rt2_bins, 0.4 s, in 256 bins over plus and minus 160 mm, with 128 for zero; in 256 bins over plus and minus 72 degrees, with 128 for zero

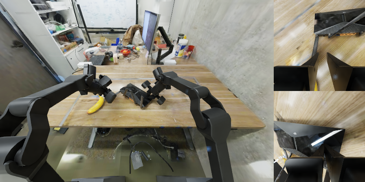R 498 -52 41, 19 41 -89, -61 -67 -43, 0. L 482 210 112, 51 -31 -80, -66 -74 -14, 17. Camera 84 27 539, 69 1 -72, 0 -100 -1

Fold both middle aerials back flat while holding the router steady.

0 128 129 128 128 128 128 254 116 56 173 121 120 127 174
